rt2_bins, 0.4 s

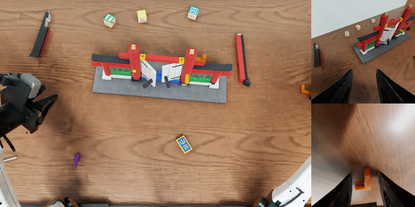R 386 -488 14, 7 24 -97, -96 27 0, 42. L 288 293 220, 70 -51 -50, -59 -81 0, 41. Camera 31 37 885, 33 -1 -94, 1 -100 1

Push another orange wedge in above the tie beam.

0 126 131 127 130 128 130 136 128 128 128 128 128 128 143
